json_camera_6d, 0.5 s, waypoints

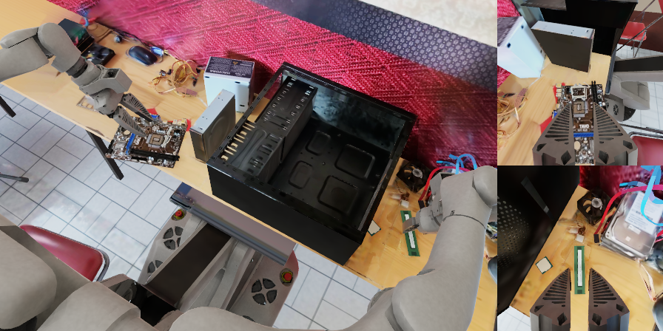R 449 173 967, 1 35 93, 100 5 -3, 45. L -313 -120 1083, 49 52 70, -19 85 -50, 48. Camera 957, 0 -51 -86
{"right": {"position": [0.449, 0.173, 0.967], "rotation": [0.057, -0.934, 0.354, 0.998, 0.049, -0.032], "gripper": 0.045}, "left": {"position": [-0.313, -0.120, 1.083], "rotation": [0.851, -0.112, -0.512, -0.188, 0.846, -0.499], "gripper": 0.048}}

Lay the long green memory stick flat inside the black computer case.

{"right": {"position": [0.449, 0.183, 0.986], "rotation": [0.048, -0.935, 0.352, 0.999, 0.041, -0.027], "gripper": 0.046}, "left": {"position": [-0.313, -0.120, 1.083], "rotation": [0.851, -0.114, -0.512, -0.188, 0.846, -0.499], "gripper": 0.050}}
